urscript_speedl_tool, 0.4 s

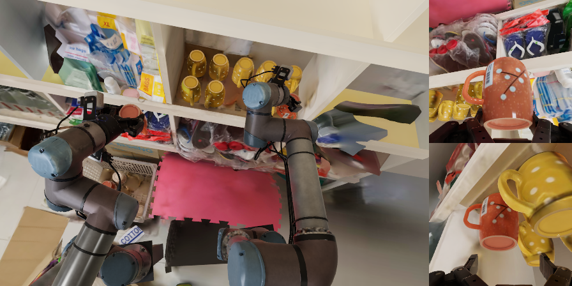R 353 794 502, 63 64 44, -57 0 82, 87. L -206 698 352, 31 64 70, -91 -1 41, 64. Camera 920, 7 94 35, 100 -7 0

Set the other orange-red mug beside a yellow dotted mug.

speedl(in_tool([0.000, 0.003, -0.001, 0.00, 0.00, 0.01]), a=5) # right
rq_move(0) # right
speedl(in_tool([0.000, 0.000, 0.000, 0.00, 0.00, 0.00]), a=5) # left
rq_move(186) # left
